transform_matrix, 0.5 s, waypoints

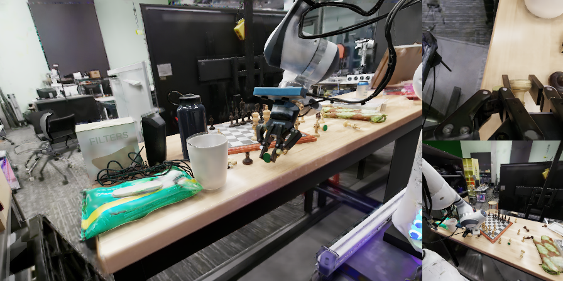R 306 181 35, -12 62 -77, 98 19 -1, 30. Camera -70 582 273, 82 -48 -31, -53 -84 -9
matrix: -0.139 0.982 -0.125 0.306 0.760 0.187 0.623 0.181 0.635 -0.008 -0.772 0.035; gripper: 0.030

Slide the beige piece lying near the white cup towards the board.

matrix: -0.151 0.980 -0.128 0.306 0.752 0.199 0.628 0.178 0.641 -0.002 -0.767 0.020; gripper: 0.000
